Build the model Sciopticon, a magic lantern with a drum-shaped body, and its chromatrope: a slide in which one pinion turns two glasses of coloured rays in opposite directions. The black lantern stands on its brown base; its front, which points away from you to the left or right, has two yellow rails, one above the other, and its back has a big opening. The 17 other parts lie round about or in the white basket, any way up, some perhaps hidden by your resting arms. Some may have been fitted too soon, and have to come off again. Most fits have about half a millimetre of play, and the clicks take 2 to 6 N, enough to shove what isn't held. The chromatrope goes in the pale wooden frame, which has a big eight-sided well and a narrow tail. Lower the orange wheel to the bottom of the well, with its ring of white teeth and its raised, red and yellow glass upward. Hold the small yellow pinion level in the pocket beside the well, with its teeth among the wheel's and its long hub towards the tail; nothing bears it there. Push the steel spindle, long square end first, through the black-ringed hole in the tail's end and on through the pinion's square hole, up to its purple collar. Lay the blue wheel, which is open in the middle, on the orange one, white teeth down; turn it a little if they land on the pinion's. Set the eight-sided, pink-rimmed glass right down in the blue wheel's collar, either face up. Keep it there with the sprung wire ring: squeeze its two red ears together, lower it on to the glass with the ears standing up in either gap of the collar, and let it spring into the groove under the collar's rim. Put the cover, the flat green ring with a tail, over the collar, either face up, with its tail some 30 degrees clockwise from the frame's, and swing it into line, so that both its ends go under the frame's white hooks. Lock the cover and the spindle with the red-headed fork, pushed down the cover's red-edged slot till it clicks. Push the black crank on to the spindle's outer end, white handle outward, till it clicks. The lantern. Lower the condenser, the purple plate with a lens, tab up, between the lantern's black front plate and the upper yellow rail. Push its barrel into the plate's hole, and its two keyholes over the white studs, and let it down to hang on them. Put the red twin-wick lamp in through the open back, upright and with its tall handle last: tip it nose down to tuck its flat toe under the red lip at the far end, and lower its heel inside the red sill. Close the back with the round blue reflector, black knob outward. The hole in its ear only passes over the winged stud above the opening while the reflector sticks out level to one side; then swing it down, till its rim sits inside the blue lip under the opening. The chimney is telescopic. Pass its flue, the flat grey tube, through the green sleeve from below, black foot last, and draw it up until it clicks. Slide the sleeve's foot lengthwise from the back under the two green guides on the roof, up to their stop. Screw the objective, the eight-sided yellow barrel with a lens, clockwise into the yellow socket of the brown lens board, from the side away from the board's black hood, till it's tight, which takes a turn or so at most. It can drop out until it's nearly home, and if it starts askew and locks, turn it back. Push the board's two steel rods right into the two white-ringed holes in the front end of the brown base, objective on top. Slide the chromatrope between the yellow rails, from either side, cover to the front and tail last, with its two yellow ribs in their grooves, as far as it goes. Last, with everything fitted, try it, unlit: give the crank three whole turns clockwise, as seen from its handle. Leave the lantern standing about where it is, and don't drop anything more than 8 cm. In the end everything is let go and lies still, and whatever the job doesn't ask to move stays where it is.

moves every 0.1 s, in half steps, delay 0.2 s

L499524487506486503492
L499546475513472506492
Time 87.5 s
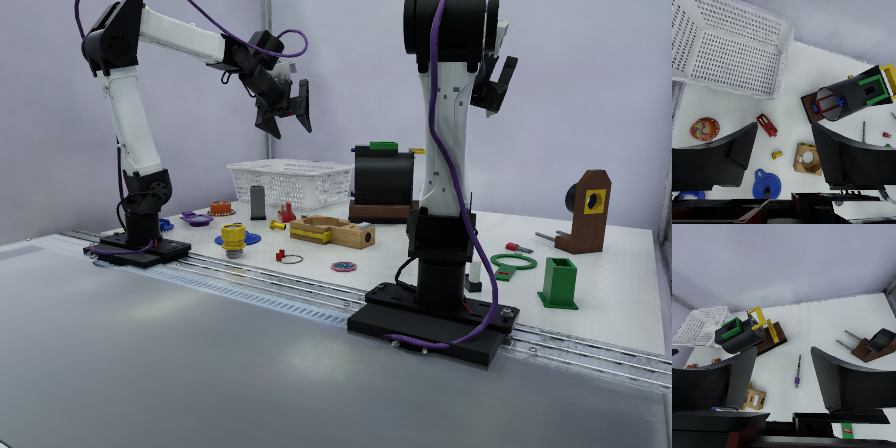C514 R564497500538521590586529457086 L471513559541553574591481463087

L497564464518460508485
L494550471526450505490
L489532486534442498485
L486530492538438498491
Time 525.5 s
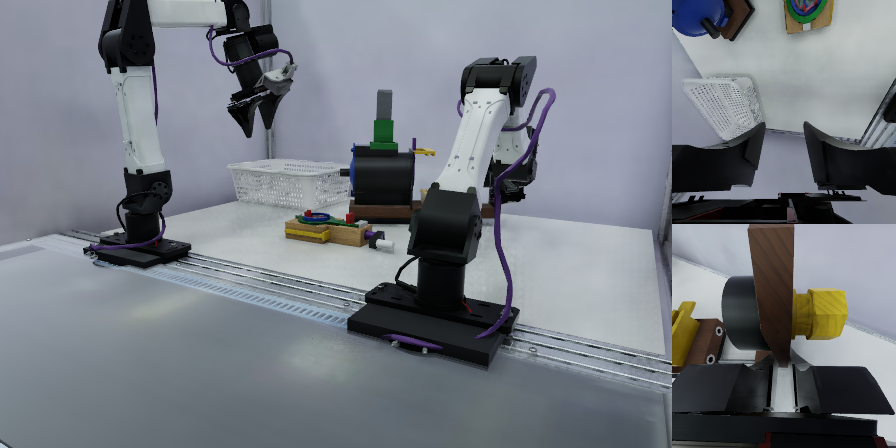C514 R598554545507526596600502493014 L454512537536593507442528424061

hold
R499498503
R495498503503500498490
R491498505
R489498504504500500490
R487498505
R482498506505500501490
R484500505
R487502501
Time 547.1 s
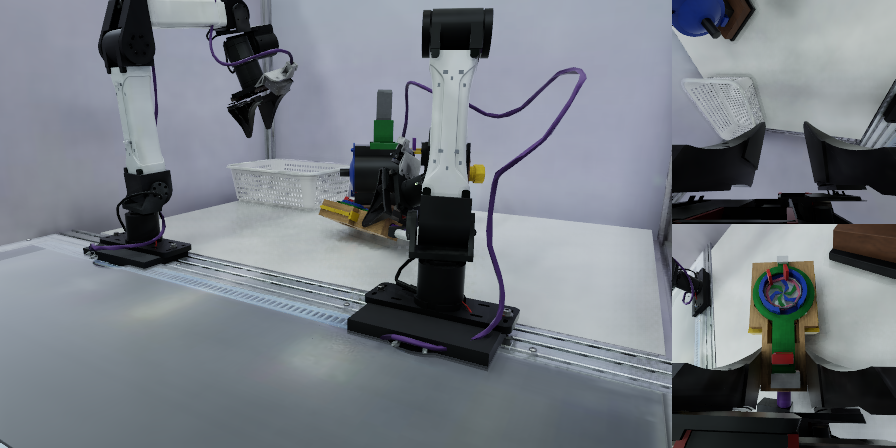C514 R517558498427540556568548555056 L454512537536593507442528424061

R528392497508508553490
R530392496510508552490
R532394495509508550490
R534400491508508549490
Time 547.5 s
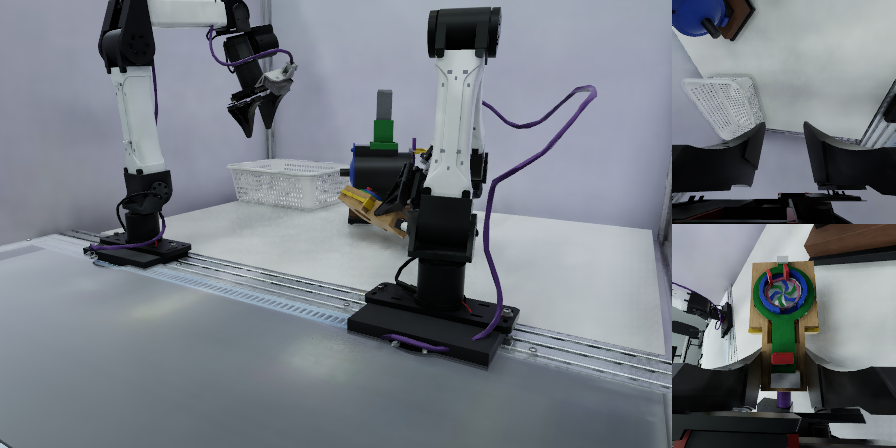C514 R524554497430528565563567539056 L454512537536593507442528424061

R536406490507508547490
R538414489504508546490
R538422486501508546490
R540430485500510544490
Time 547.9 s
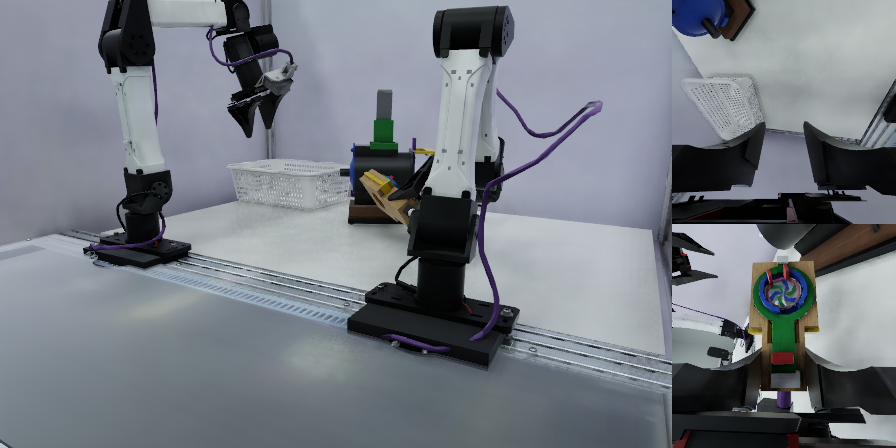C514 R530547496435516574550582526056 L454512537536593507442528424061

R541432483498510540490
R542432484497512539490
R543434486497512539490
R545438485496514537490
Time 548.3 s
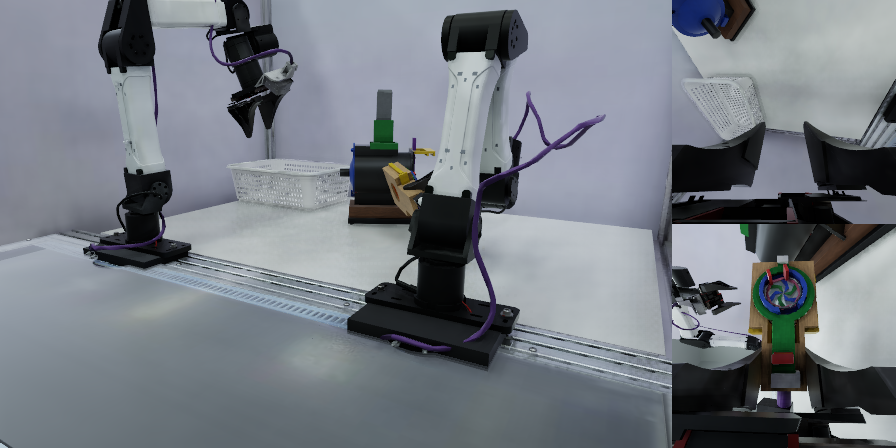C514 R537543495442508581532594513056 L454512537536593507442528424061

R546442484495516538490
R546444484494516536490
R548444488493518535490
R539456512498514524490
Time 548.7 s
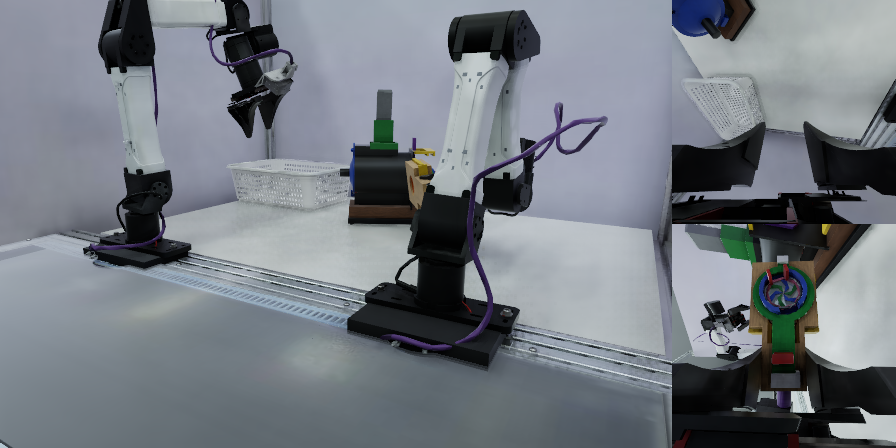C514 R543539493449505586514599503056 L454512537536593507442528424061

R530464531504510514490
R518466534511504503490
R518468543514502496490
R513464546517502490490
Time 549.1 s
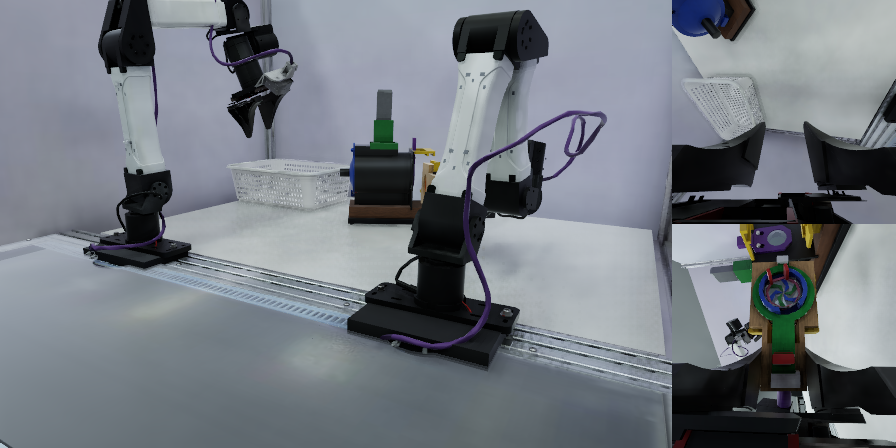C514 R549538493457505590493599492056 L454512537536593507442528424061

R511460547520500486490
R513460541520500486490
R512462537518502487490
R512464532517502490490
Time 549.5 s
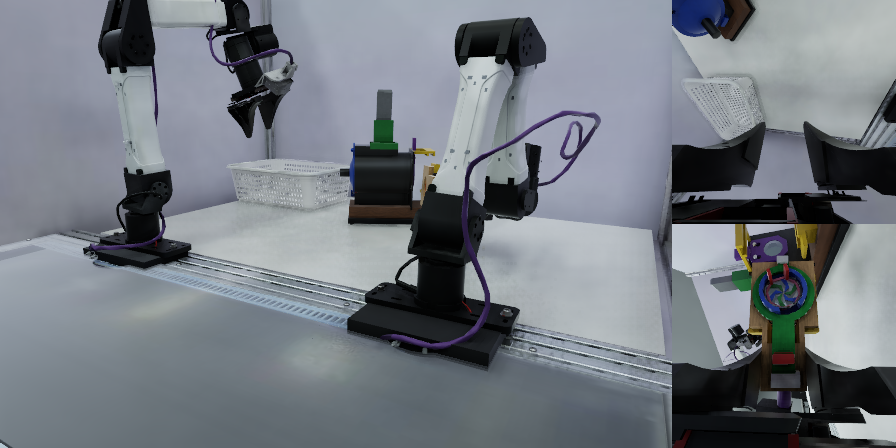C514 R549539497458505591491599490056 L454512537536593507442528424061

R510464533517502490490
R510464533517500490490
R511460535517502490490
R511458531519500489490
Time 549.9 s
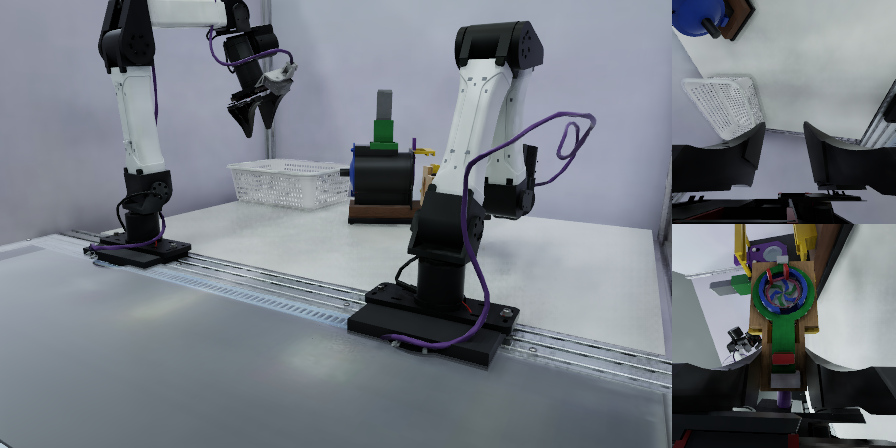C514 R549540500459505591491599490056 L454512537536593507442528424061

R512458523517500490490
R511458519517500490490
R509458515517500490490
R509458515517500490490
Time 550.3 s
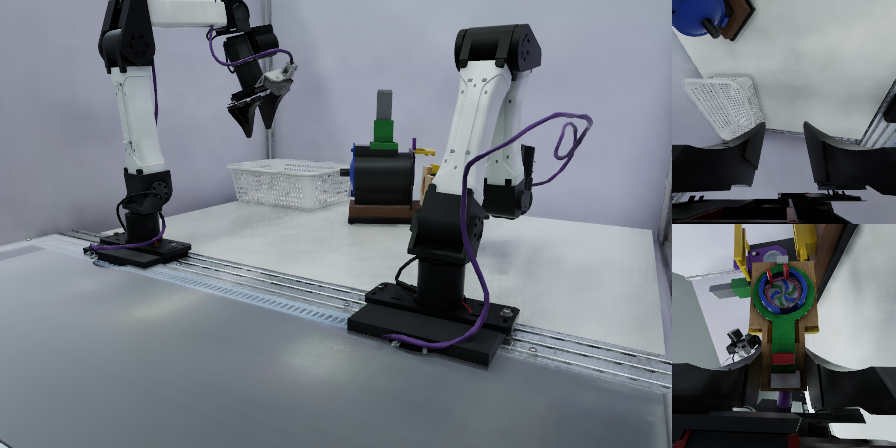C514 R549540502459505591491599491056 L454512537536593507442528424061

R509458515517498490490
R508460514516498488490
R505466509514498489490
R503472505513500490490
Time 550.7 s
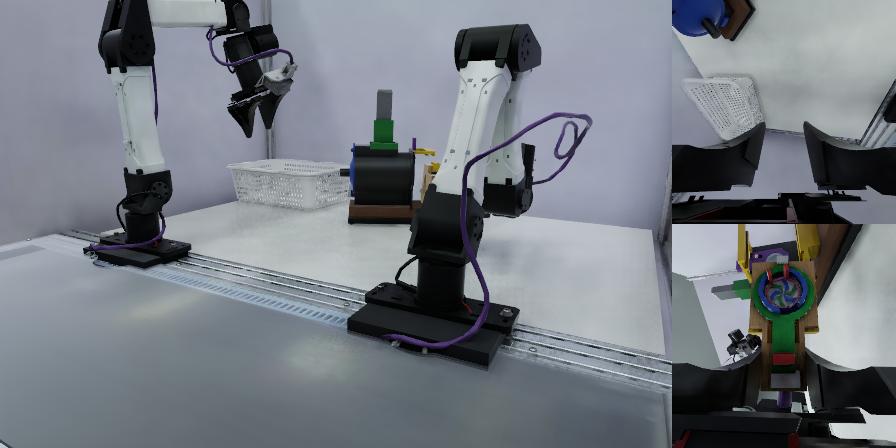C514 R550538503460504591491599492056 L454512537536593507442528424061

R503472505513500490490
R503474505511500491490
R502478503511500491490
R505480504509502492490
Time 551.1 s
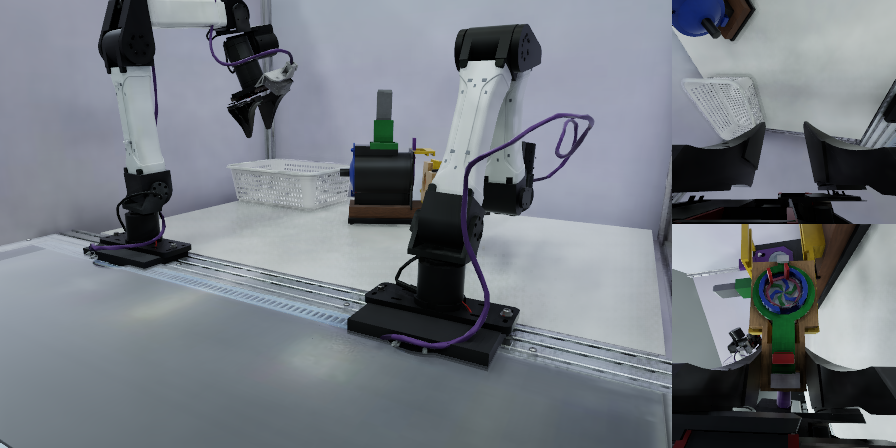C514 R550537504458503591492599493056 L454512537536593507442528424061

R505482504508504493490
R505486504504504495490
R501502497
R496520493490500506490
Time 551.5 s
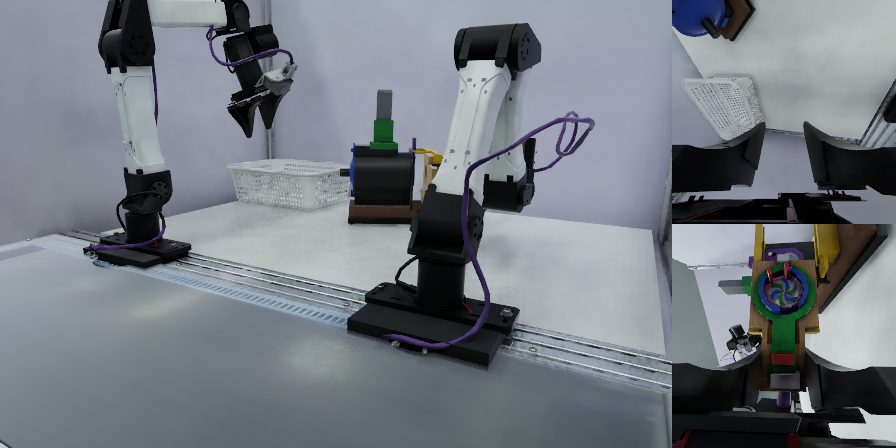C514 R551533505459499591497600500056 L454512537536593507442528424061

R496528493489500509490
R496528493487500510490
R497528495487500510490
R497528495489500509490
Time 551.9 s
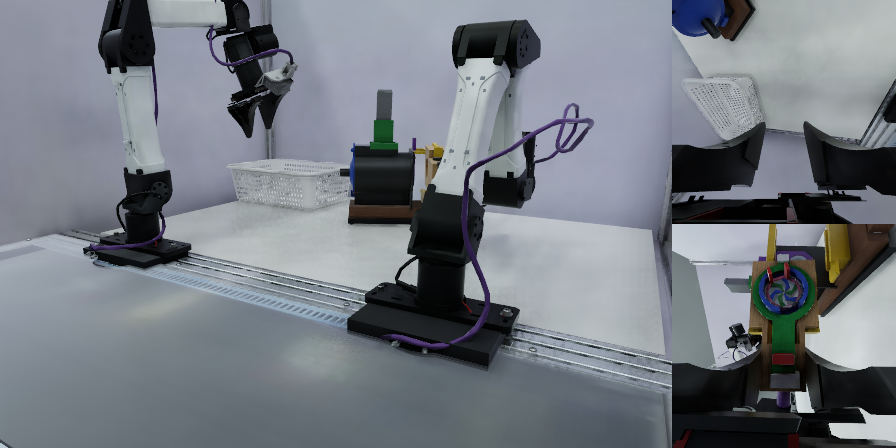C514 R551531505459497591500600503056 L454512537536593507442528424061

R497524495491500508490
R498518497494500506490
R500514500496500505490
R500510500
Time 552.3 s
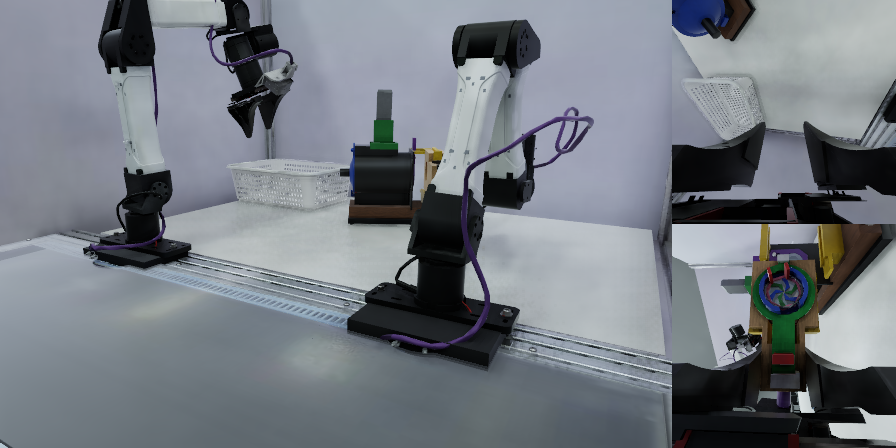C514 R550533504459499591497600500056 L454512537536593507442528424061

R500504500
hold
hold
hold
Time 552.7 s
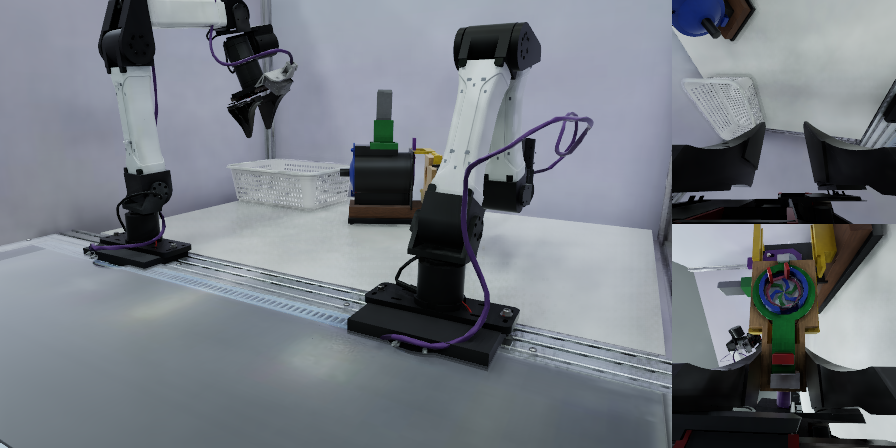C514 R551535504459500591496600498056 L454512537536593507442528424061

R502500503
R502502508503498498490
R503504512504496495490
R505504516506496494490
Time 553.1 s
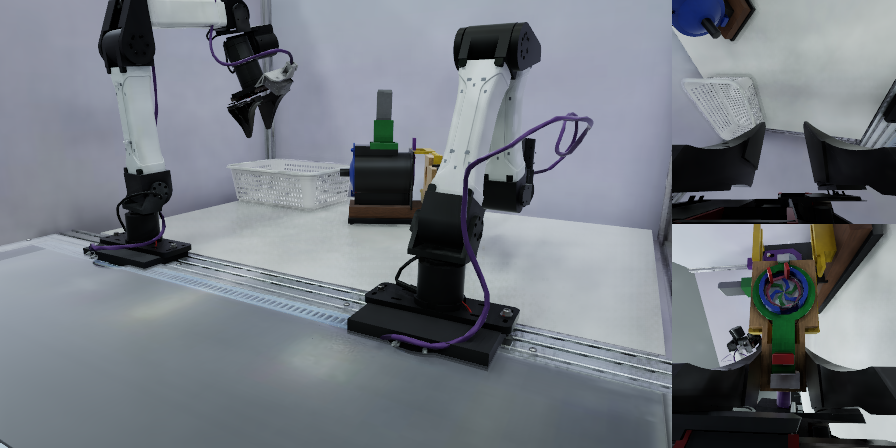C514 R551535504459501591495600497056 L454512537536593507442528424061

R505496520509496492490
R505498520509496492490
R502496515508496493490
R502496511507496496490
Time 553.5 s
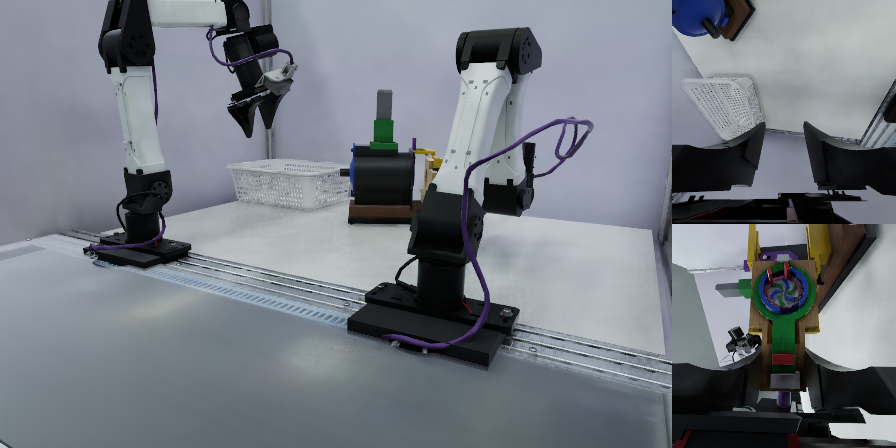C514 R551537506459500591495600497056 L454512537536593507442528424061

R502496508505496497490
R502494508505496497490
R502494508
R501494506
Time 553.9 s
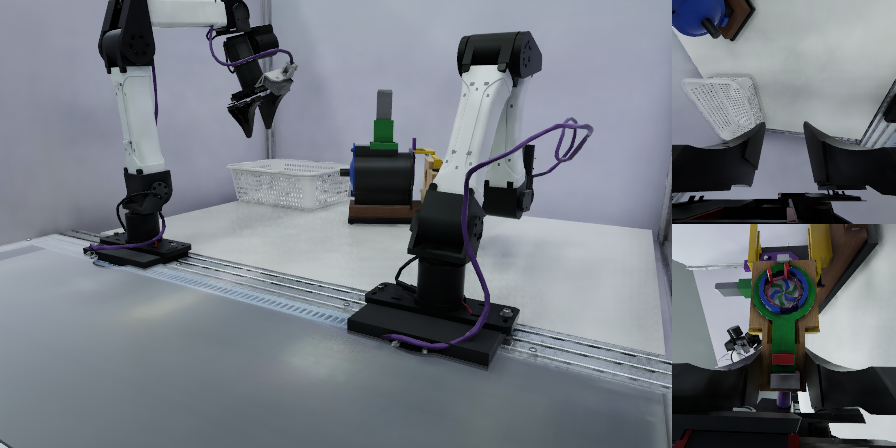C514 R551537506458499591496600499056 L454512537536593507442528424061

R501494506
R499494503
R498494501
R498496501
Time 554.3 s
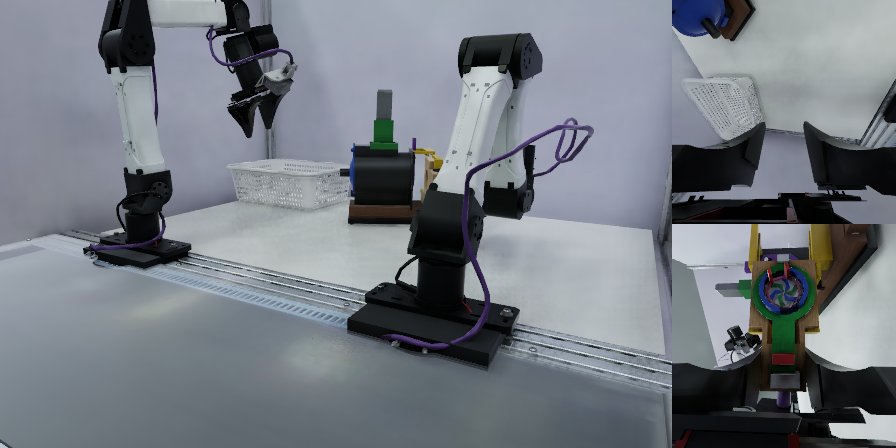C514 R552537507458499591497600500056 L454512537536593507442528424061

hold
hold
hold
hold
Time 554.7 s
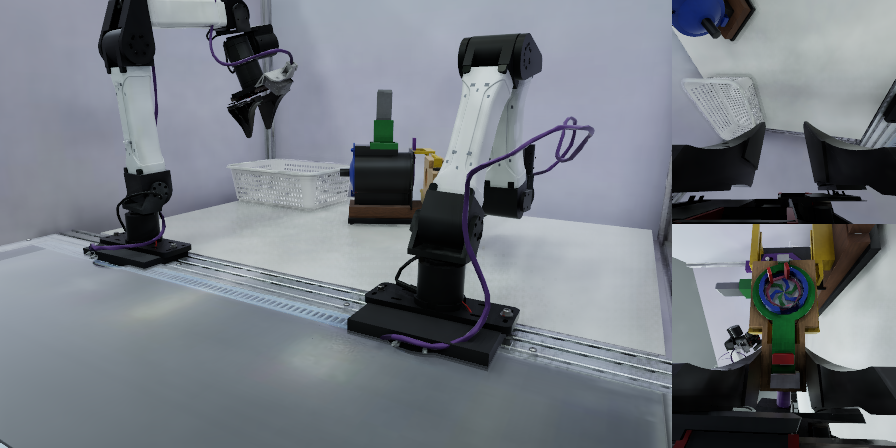C514 R552537507457498590497600500056 L454512537536593507442528424061

hold
R500500500
R499502503
R499506503498500501490
R499508505
R500508504
R499506503
R500504500
R500504500
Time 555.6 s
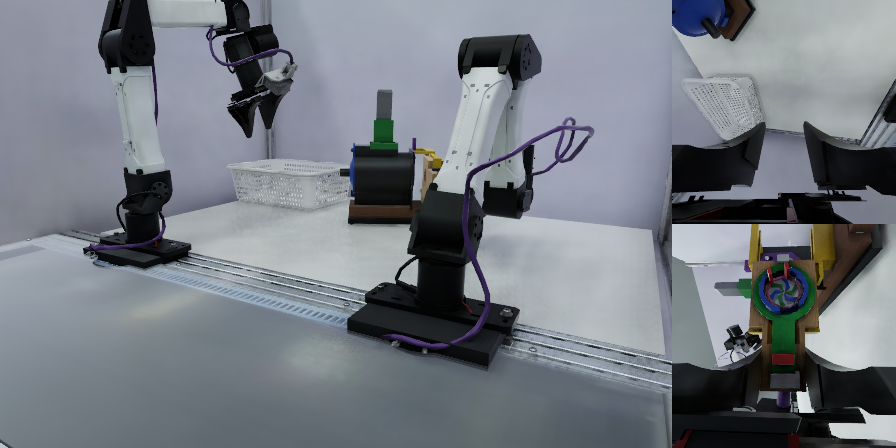C514 R551537508457498590497600500056 L454512537536593507442528424061

hold
R500504500
R500504500
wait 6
R500504500
R501504502
R501504502
R502506503
R501506506
R502506508
R502506511500500500490
R503506512
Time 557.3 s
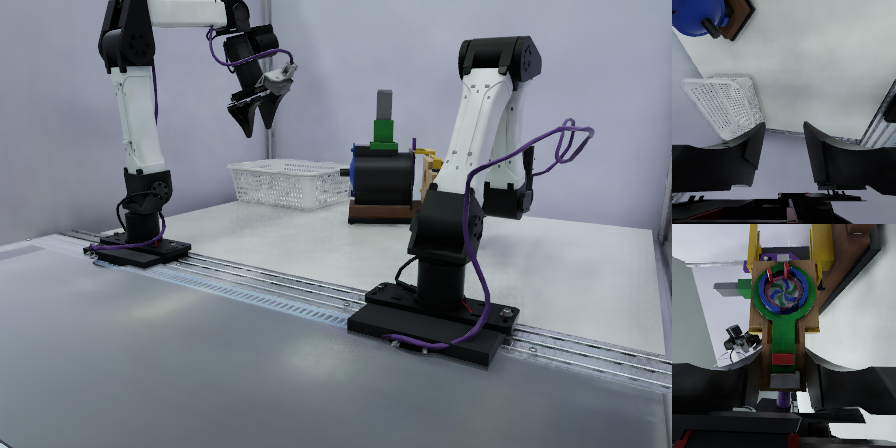C514 R551538508456498590497600500056 L454512537536593507442528424061

R504506514500500500490
R503506510
R503506505
R504506502
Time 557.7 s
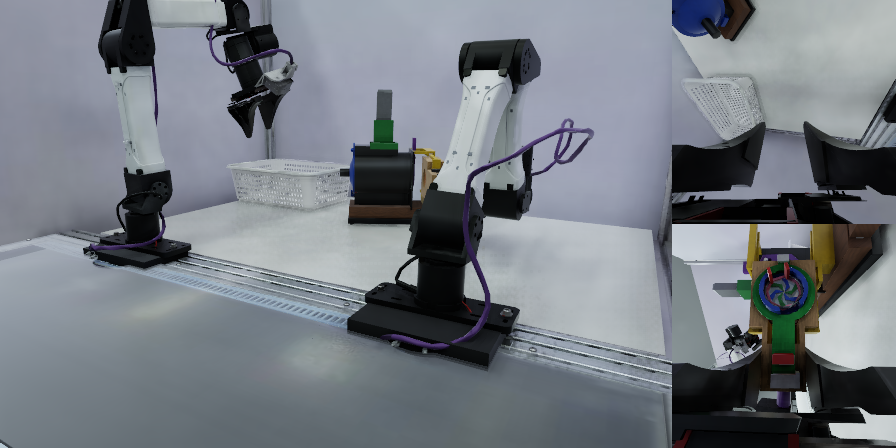C514 R551538510455498589498600501056 L454512537536593507442528424061

R503506501
R503506501
R503506501
R503506501
R503506501
R503504501
R503504501
R503504501
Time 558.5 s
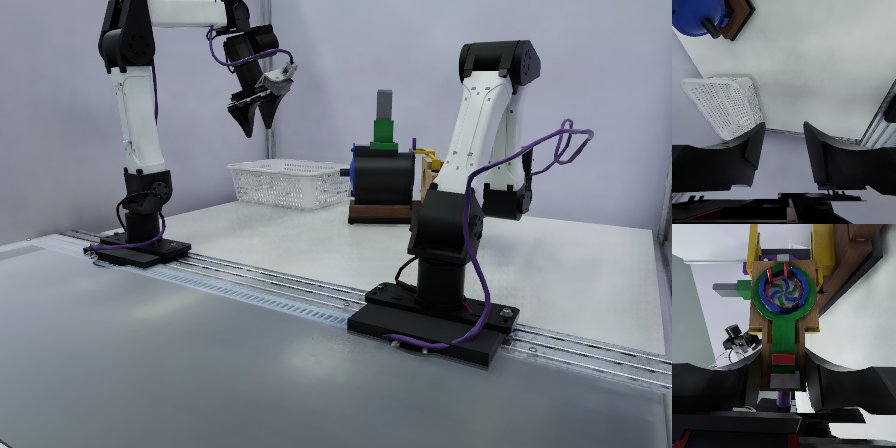C514 R551538510455498589498600502056 L454512537536593507442528424061

R503504501
R503504501
R503504501
R503504501
R503504501
R501504502
R501504502
R501504502
R503504501
R503504501
R501504502
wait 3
R501502506
R503502512
R503500512
R502500515
R502500515498504501490
R502500515
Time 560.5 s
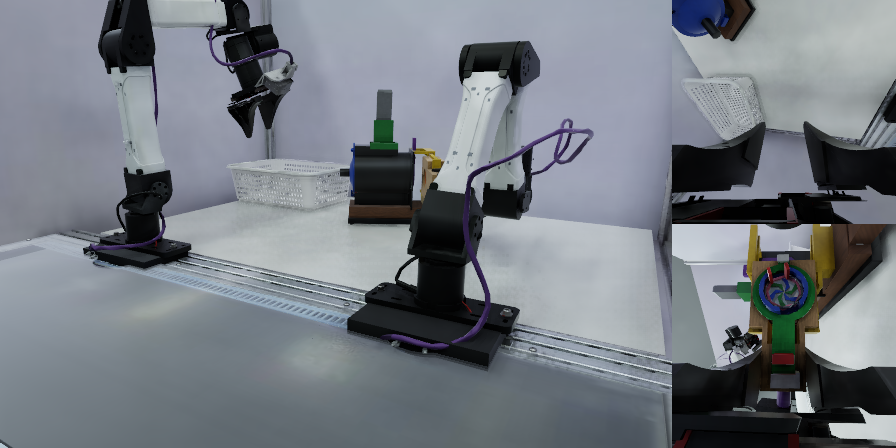C514 R552538512455498589498600501056 L454512537536593507442528424061

R503498517
R504498519
R503498517
R504498519501504497490
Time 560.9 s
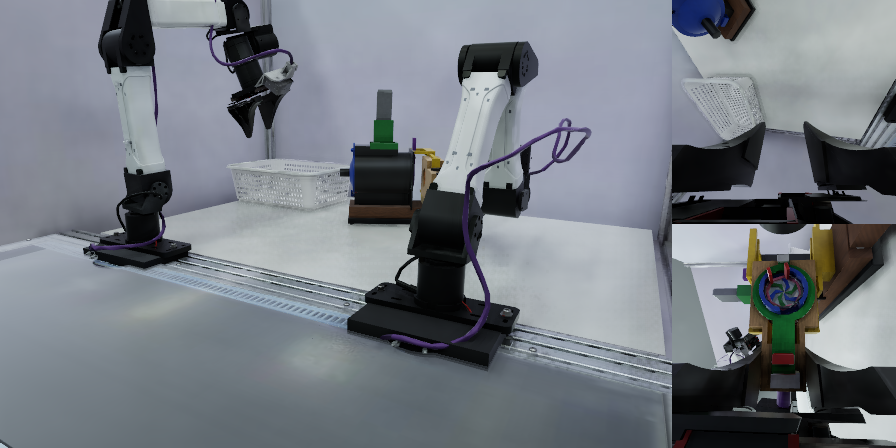C514 R552538514456498590497600501056 L454512537536593507442528424061

R504498519
R505498516
R506496518501506497490
R506496518502506496490
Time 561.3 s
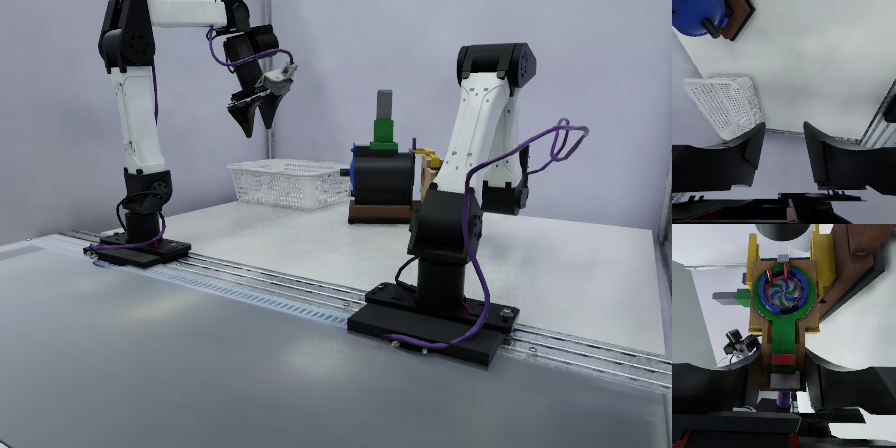C514 R552538516456499590497600500056 L454512537536593507442528424061

R505496516503506498490
R505496513503506498490
R505496509503504498490
R506496506
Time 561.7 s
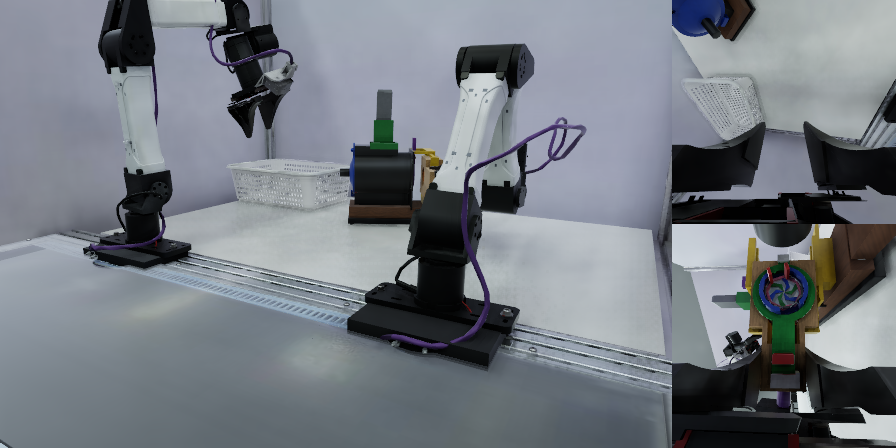C514 R552537518457499590497600500056 L454512537536593507442528424061

R506496506
R506496503
R505496504
R504496502
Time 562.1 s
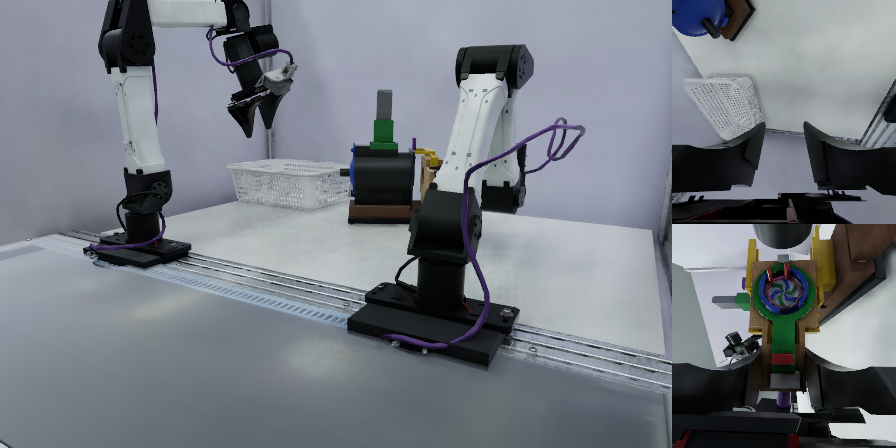C514 R552538518457499590497600500056 L454512537536593507442528424061

R504496502
R504496502
R504496502
R504496502
R503496501
R502496499
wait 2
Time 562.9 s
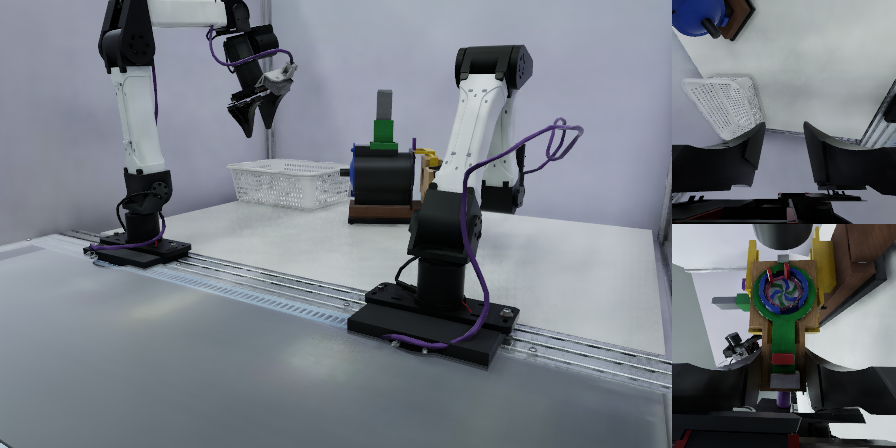C514 R552538519457499590497600500056 L454512537536593507442528424061

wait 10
R501496506
R503496512
R504496514
R502496520
R503496524
R503496521
R503496524
R505496527
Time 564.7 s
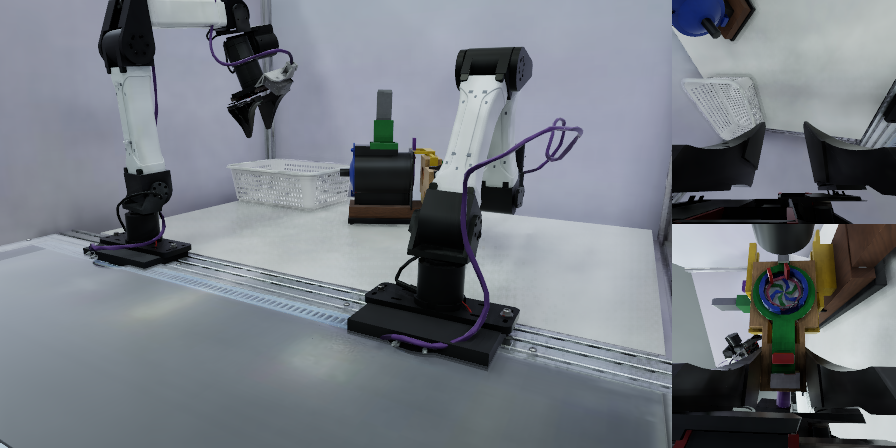C514 R552538520457498590497600501056 L454512537536593507442528424061

R503496528
R505496532
R506494534
R509494534501506497490
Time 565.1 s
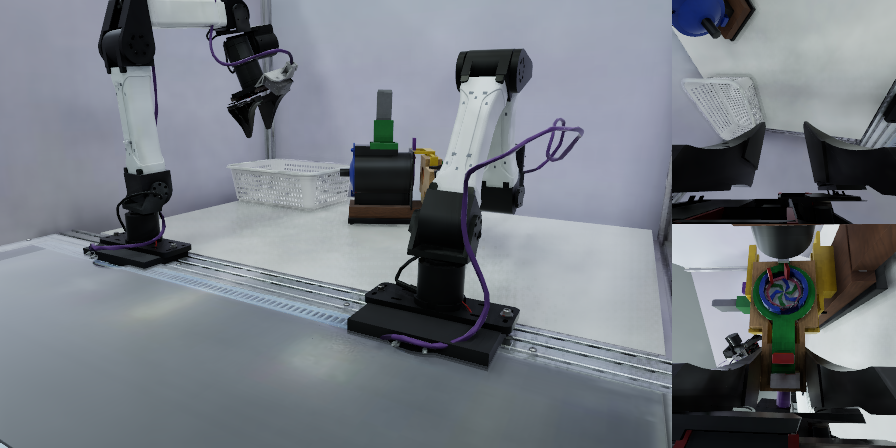C514 R552538521456498590497600501056 L454512537536593507442528424061

R500500500500500500490
R500500500
hold
R494500501
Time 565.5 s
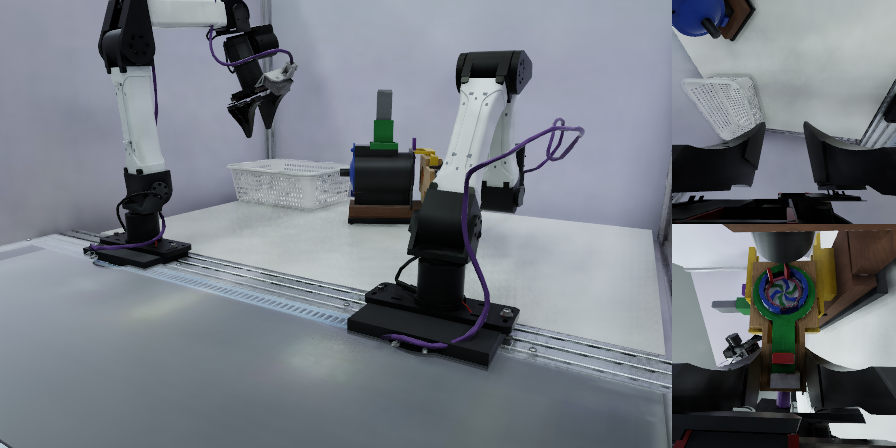C514 R553538522456498590497600501056 L454512537536593507442528424061

R496498505
R496498509500502500490
R499496514
R501496518500504500490
R503496524500506500490
R505494527500508500490
R509492532500510500490
R512492537502512499490
R511492535500512500490
R512492532502512499490
R514492531502512499490
R512492528502510499490
